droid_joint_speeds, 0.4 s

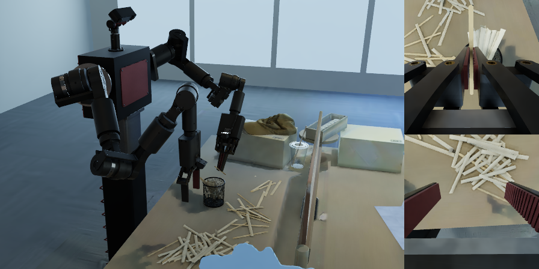R joints -69 60 127 -110 45 143 16, 446 -434 181, 0 2 -100, -1 -100 -2, 86. L joints 18 92 -48 -63 -68 70 26, 451 -128 157, -5 -60 -80, -100 9 -1, 5. Camera 943 -1675 885, -32 88 -34, 94 35 0

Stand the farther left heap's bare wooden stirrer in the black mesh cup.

[0.00, 0.00, 0.00, 0.00, 0.00, 0.00, 0.00, 0.00, 0.17, 0.07, -0.12, -0.16, 0.02, -0.32, 0.02, 0.99]
